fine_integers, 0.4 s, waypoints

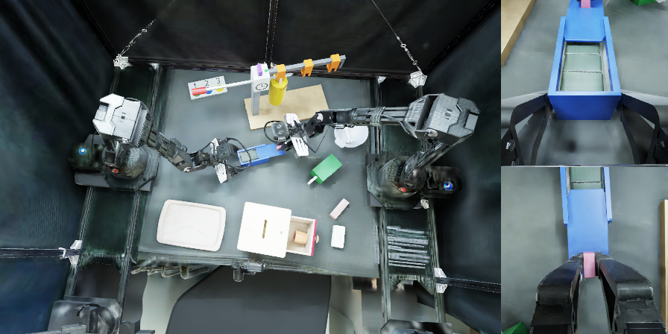R 85 -58 62, -17 52 -83, 96 29 -1, 12. L 43 69 24, 28 -82 -50, -95 -32 0, 54. Camera -275 21 1054, 27 2 -96, 7 -100 0
8460,-5810,6224,-15686,-21114,-4609,1190,4280,6885,2435,18826,-13410,10799,5373

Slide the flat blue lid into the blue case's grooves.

6967,-1705,6424,-15447,-21176,-4798,0,4177,6874,2507,18736,-13452,10798,1332
